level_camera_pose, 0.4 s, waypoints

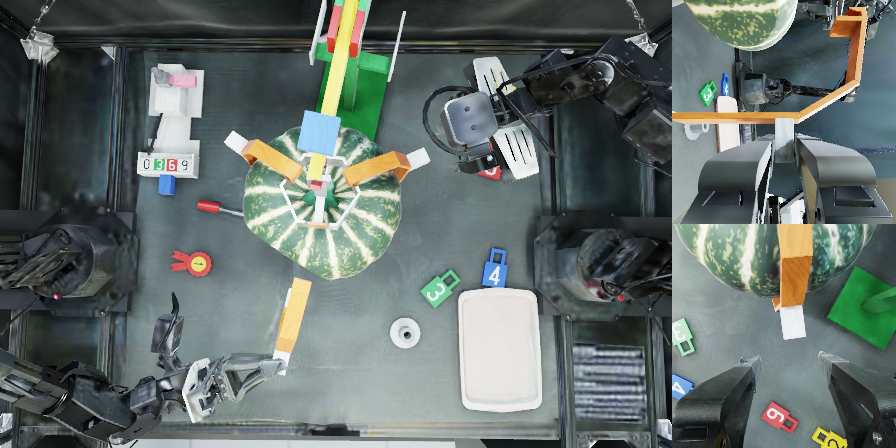R 157 601 160, -48 86 -14, -31 -2 95, 46. L -83 632 -140, 93 5 36, 8 -99 -6, 13. Camera 853, 0 100 9, 100 0 0
R539650290452586486469498595046 L479658215593505536508401494013

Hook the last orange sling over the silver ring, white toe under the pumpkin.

R539650290451586486469498595047 L484655230591500541501400498000
